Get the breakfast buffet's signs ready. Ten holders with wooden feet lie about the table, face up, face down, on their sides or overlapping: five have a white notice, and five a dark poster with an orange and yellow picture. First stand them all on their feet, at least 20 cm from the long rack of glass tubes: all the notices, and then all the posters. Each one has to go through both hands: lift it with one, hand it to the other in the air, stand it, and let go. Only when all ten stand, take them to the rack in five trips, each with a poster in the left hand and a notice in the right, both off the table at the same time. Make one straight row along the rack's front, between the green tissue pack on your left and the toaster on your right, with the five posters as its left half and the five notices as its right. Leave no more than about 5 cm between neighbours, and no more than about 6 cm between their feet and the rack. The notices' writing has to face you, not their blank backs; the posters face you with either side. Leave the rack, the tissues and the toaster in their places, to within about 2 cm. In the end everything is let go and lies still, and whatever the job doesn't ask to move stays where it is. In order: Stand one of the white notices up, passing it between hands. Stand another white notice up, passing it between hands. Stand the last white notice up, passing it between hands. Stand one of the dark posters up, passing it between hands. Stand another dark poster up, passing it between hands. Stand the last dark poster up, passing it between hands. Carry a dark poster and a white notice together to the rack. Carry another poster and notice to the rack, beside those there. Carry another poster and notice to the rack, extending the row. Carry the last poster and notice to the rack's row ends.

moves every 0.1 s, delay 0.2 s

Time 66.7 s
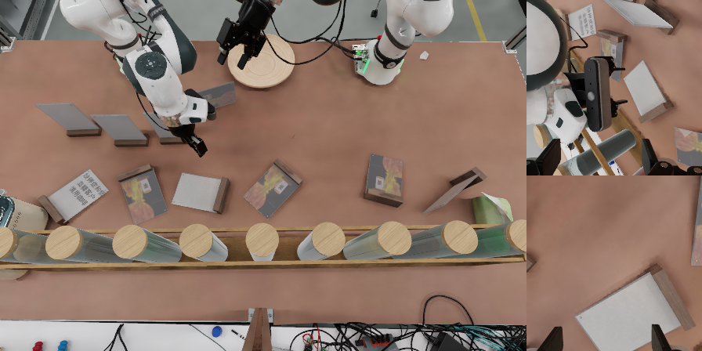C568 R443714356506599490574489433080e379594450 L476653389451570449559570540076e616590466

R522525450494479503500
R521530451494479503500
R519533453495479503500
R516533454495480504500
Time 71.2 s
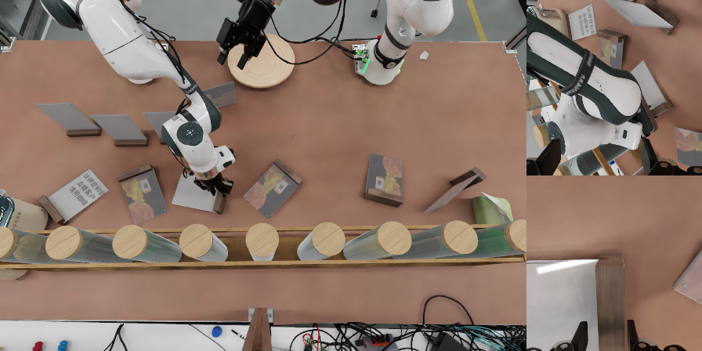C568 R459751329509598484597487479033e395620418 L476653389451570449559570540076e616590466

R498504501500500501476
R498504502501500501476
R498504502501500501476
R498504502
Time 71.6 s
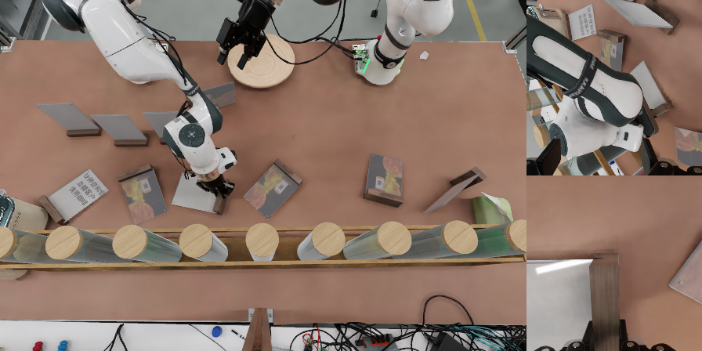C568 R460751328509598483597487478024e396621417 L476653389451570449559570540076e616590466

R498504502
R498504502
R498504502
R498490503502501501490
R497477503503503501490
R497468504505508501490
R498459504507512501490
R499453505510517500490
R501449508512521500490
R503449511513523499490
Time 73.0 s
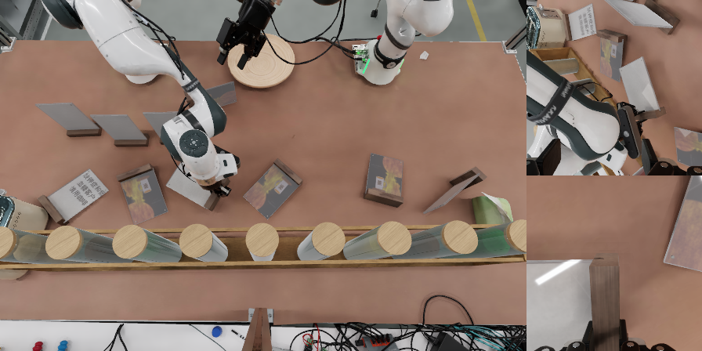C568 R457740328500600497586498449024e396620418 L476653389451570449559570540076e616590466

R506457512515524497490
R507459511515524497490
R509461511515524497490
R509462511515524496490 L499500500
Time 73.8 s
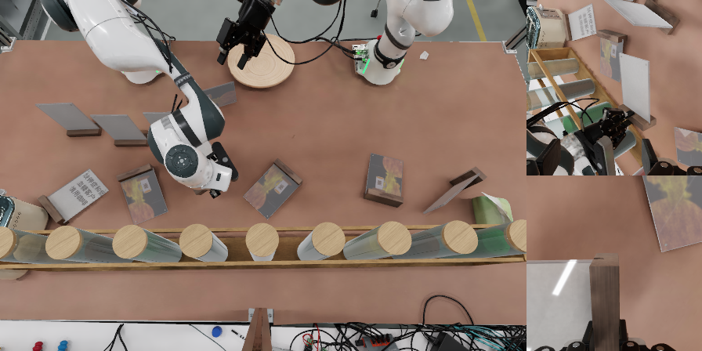C568 R455725333500598521551518416024e395622416 L476653389451570449559570540076e616590466

R508450518515524495490
R507448522515524495490
R505445525515523495490
R503444529515523495490
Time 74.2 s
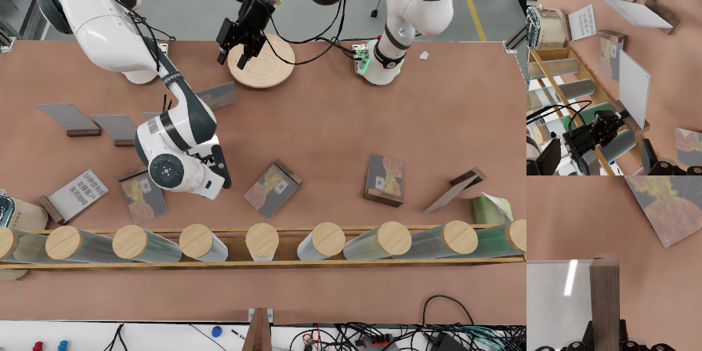C568 R454717336505595532528529409024e394622415 L476653389451570449559570540076e615590466

R502442532515523494490
R501443534515523494490
R499446536515524494490
R498451538515524494490
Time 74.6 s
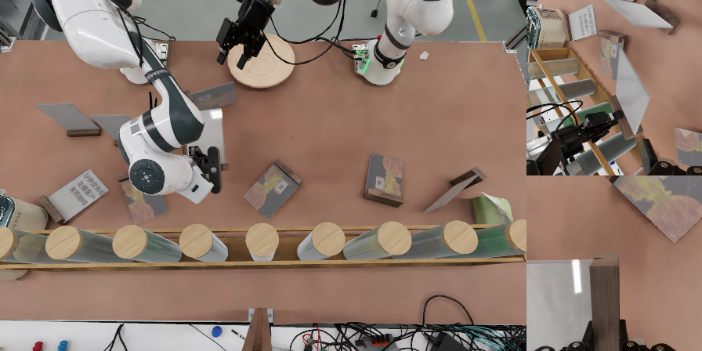C568 R453708340513590541505541409024e391621415 L476653389451570449559570540076e615590465

R498456539515524495490
R498459540515524495490
R498461540515524494490
R499462540514524494490 L500500500
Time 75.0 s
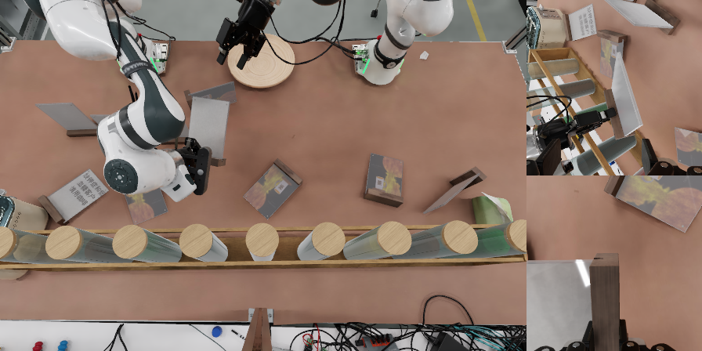C568 R451701345522585547482551416024e387616417 L476653389451570449559570540076e615590465

R499464539513523494490
R501466533510517494490
R503468530508515493490
R505470526506514493490
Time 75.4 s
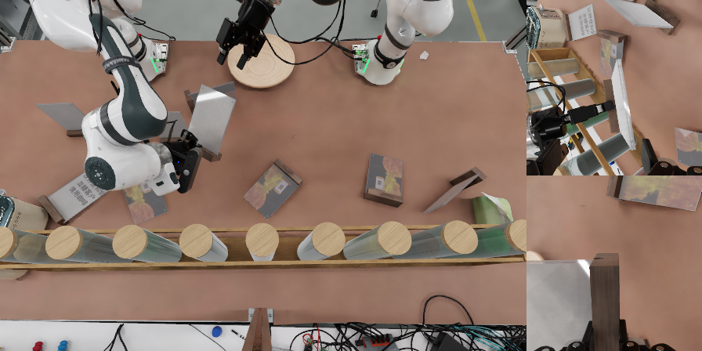C568 R448698352532579552463561430024e384611421 L476653389451570449559570540076e615590465

R506472524505514493490
R506473522504513493490
R506472521504513492490
R506472521504513492490
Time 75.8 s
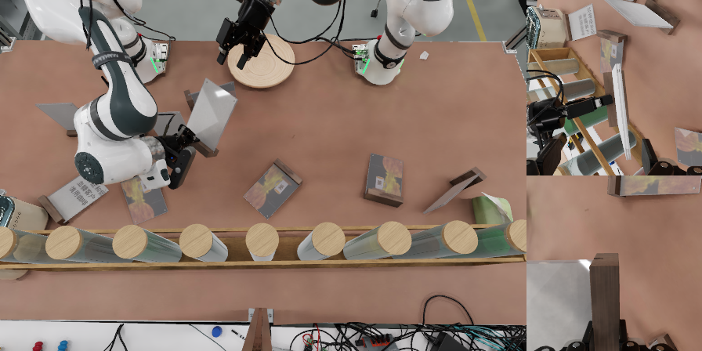C568 R447697356537576553454565439024e381607425 L476653389451570449559570540076e615590465

R506472520504512492490
R507473517502509492490
R509473514500506492490
R510473512499504492490
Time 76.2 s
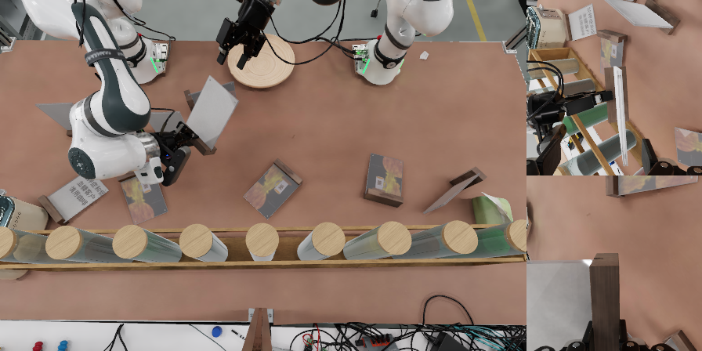C568 R446696359542574553448567447024e380605427 L476653389451570449559570540076e615590465

R511473510499504492490
R511474510499503492490
R511474510499503492490
R509476509499503493490
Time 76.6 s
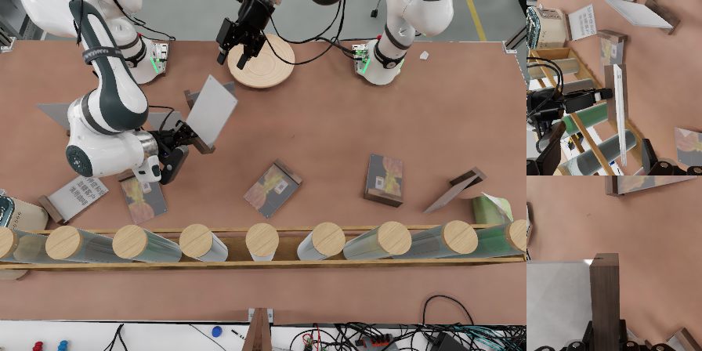C568 R445696360543573553447568449024e379604429 L476653389451570449559570540076e615590465

R506480507498502494490
R503486505498501496490
R501493502
hold
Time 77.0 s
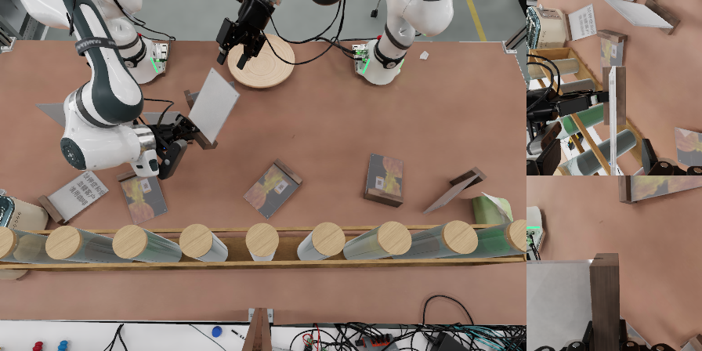C568 R448691362548571551449570451024e378602432 L476653389451570449559570540076e615590465

R501503498
R501504497
R501503497
R502502496
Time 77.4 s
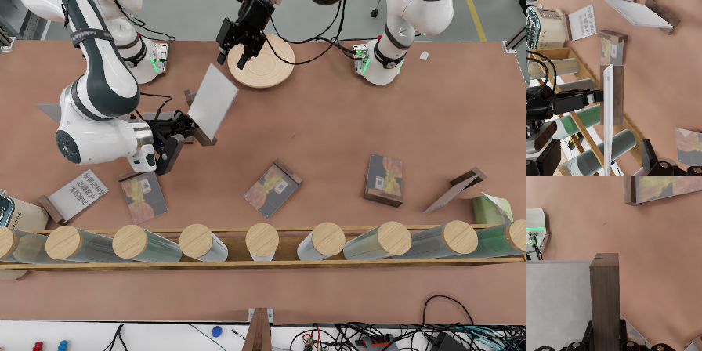C568 R448689363549571550450570450024e377600434 L476653389451570449559570540076e615590465

R502502496
R502502496
R502502496
R501501496
R501500496
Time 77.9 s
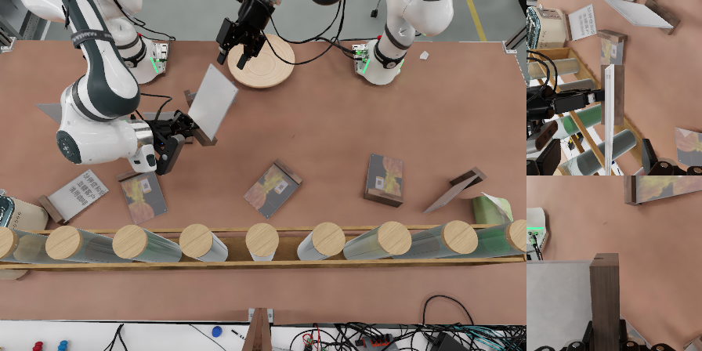C568 R448689363549571550450571450024e377600434 L476653389451570449559570540076e615590465

R501499497
hold
hold
R499499502
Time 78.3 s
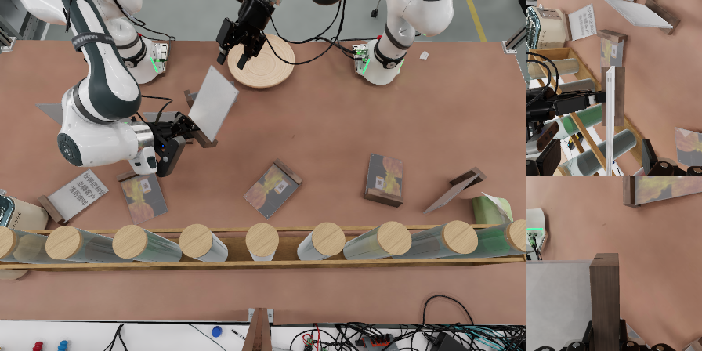C568 R448690362550571550450570449024e377601433 L476653389451570449559570540076e615590465

R499499503
R499499503
R499499503
R499499503
R499499502
hold
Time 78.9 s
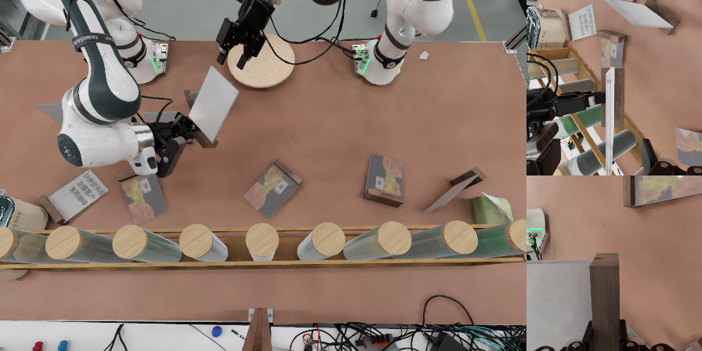C568 R448690362550571550450571449024e377601433 L476653389451570449559570540076e615590465

hold
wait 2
L493511492500500500492
L487523485500500499492
L481533478500501499486
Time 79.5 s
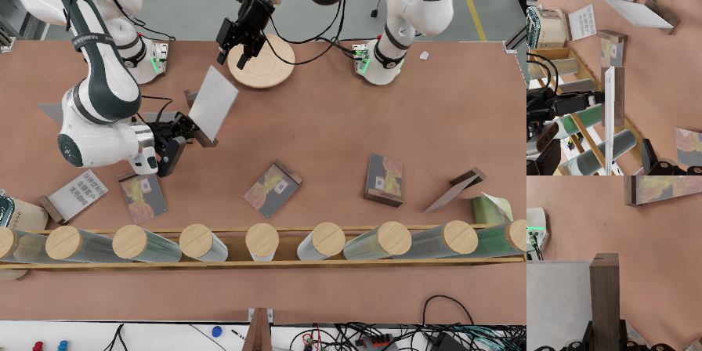C568 R448690362549571551451571450024e377601433 L476653389451571449559570540075e615590465

L476538472500501500493
L480528475499501501460
L486515481498501501460
L493502488497501502460
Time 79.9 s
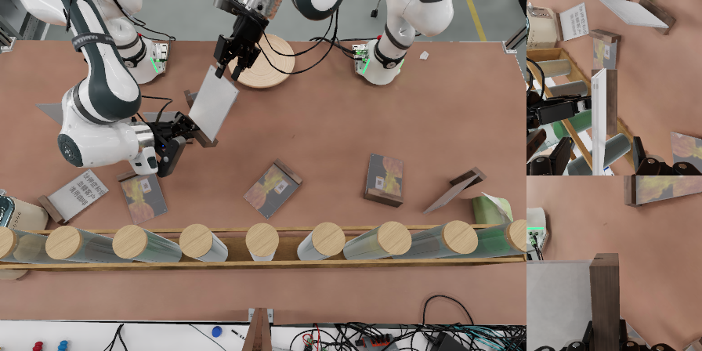C568 R448690362549571551451571450024e377601433 L472662385452573451560568542060e609592462

L497494494496501502460
L501491496496501502472
L502493496497500502483
L503496497498500501493
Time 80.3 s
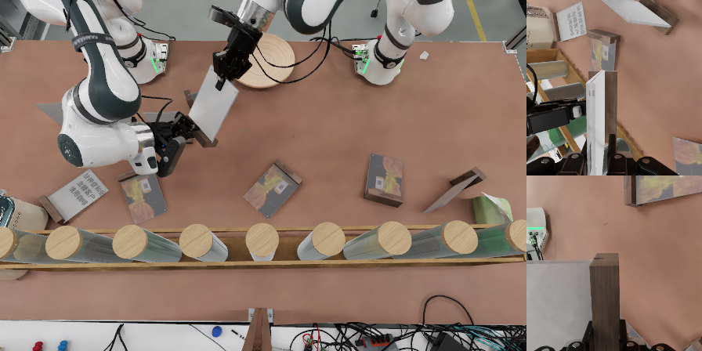C568 R448690362549571551451571450024e377601433 L469666382452573451560568542012e605593458

L503496498498500501493
R499501502 L503497498499500501493
R499502502 L503497499
R499502503 L503498500
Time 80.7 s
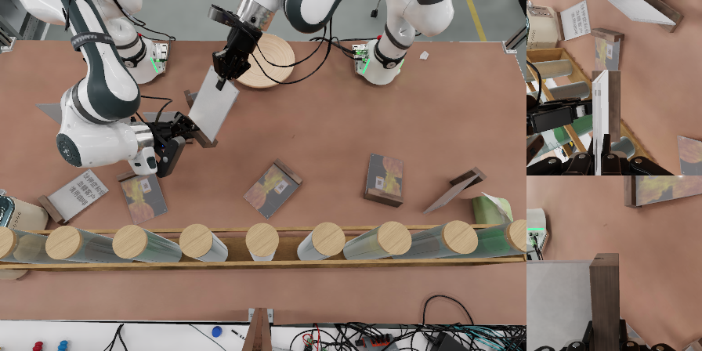C568 R448689361550571550451571449024e377601433 L468665382451572450560569541007e605593458

R500502503 L504498500
R500502503 L503498500
R500502503500499500524 L503498500
R500502502500499500524 L503498500
